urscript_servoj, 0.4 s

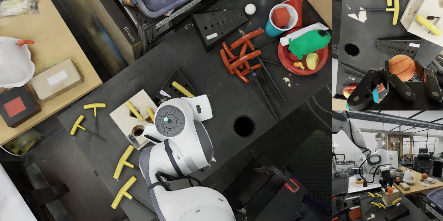R joints 51 43 -47 -129 37 156 55, 533 -61 219, 3 -26 -96, 98 20 -2, 59. Camera 474 108 1387, 8 -11 -99, -74 -67 1
servoj([0.8893, 0.7496, -0.8283, -2.2505, 0.6390, 2.7198, 0.9574])
rq_move(84)

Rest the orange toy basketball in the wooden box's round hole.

servoj([0.8637, 0.7200, -0.7676, -2.1606, 0.6601, 2.6253, 0.9608])
rq_move(200)
